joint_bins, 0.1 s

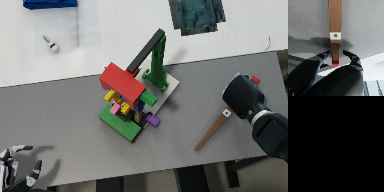R joints -33 -51 49 -19 -69 4 41, 436 -257 15, 36 -40 -84, 74 68 0, 30, tips 20 92 173, 21 141 190, 2 93 123, -16 98 125, -34 101 121. L joints 16 34 5 -23 -3 -13 1, 318 250 156, 47 -88 -8, 76 36 53, 29, tips 11 91 169, 14 140 181, 20 94 118, 37 92 111, 53 94 119. Camera 182 26 1018, 27 -3 -96, -11 -99 0

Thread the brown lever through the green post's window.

128 128 128 128 128 128 128 101 128 128 128 128 128 128 128 128 128 128 128 128 128 128 128 128 128 128 128 128 128 128 97 128 128 128 128 128 128 128 128 128 128 128 128 128 128 128
